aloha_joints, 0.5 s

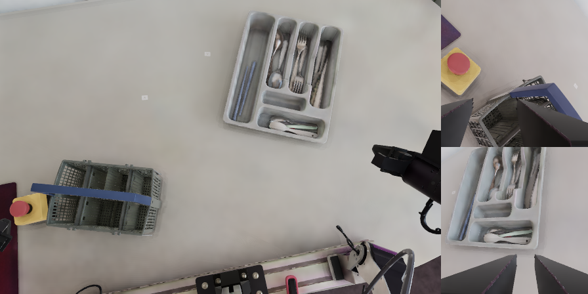R joints -30 50 48 -54 -26 1, 227 -341 219, 64 10 -76, -27 -90 -35, 16. L joints 41 52 54 -60 20 -9, 211 391 231, 60 8 -79, 57 -74 35, 39. Camera 147 -1 762, 26 -5 -96, -19 -98 0
[0.721, 0.912, 0.941, -1.042, 0.348, -0.160, 0.45, -0.526, 0.879, 0.840, -0.940, -0.462, 0.014, 0.18]

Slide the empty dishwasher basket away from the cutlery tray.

[0.865, 0.866, 0.860, -0.995, 0.444, -0.010, 0.46, -0.526, 0.879, 0.840, -0.940, -0.462, 0.014, 0.20]
